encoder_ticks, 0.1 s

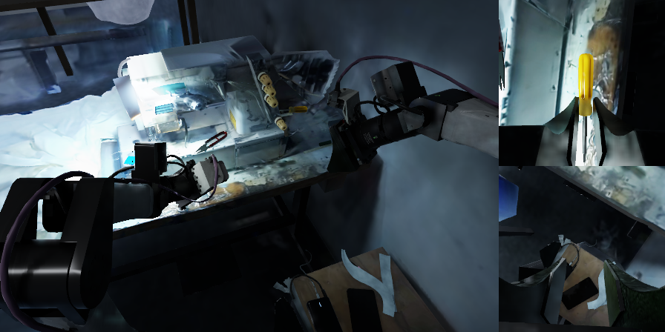R joints 24 103 89 -36 -23 -15, 397 -73 169, 39 59 -71, 76 -63 -11, 42. L joints 0 93 43 11 36 61, 406 237 74, 63 -58 -51, -77 -39 -51, 15. Camera -105 122 664, 70 0 -71, 0 -100 0
2320,3226,3066,1640,1790,1872,42,2049,3104,2541,2169,2456,2746,15

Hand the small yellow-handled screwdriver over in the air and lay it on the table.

2338,3299,3107,1719,1702,1803,41,2015,3140,2537,2256,2460,2807,0
